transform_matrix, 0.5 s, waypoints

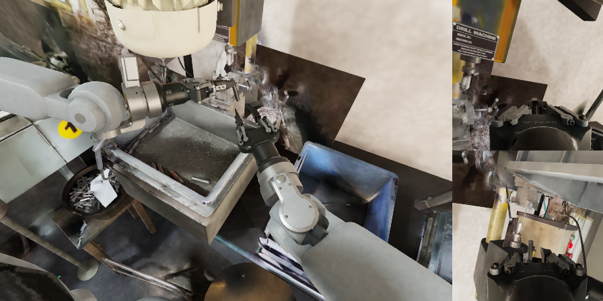R 559 38 417, 58 81 7, -78 58 -26, 30. L 578 88 463, 91 -41 -10, -37 -89 28, 10. Camera 179 -199 774, 52 40 -75, 61 -80 0
right matrix: 0.246 -0.776 0.581 0.559 -0.097 0.577 0.811 0.038 -0.964 -0.256 0.067 0.417; gripper: 0.030
left matrix: 0.209 -0.370 0.905 0.578 0.217 -0.885 -0.411 0.088 0.954 0.282 -0.105 0.463; gripper: 0.010

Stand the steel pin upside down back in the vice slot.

right matrix: 0.234 -0.781 0.580 0.566 -0.084 0.578 0.812 0.048 -0.969 -0.238 0.070 0.417; gripper: 0.031
left matrix: 0.208 -0.370 0.905 0.578 0.216 -0.885 -0.412 0.088 0.954 0.282 -0.104 0.463; gripper: 0.000
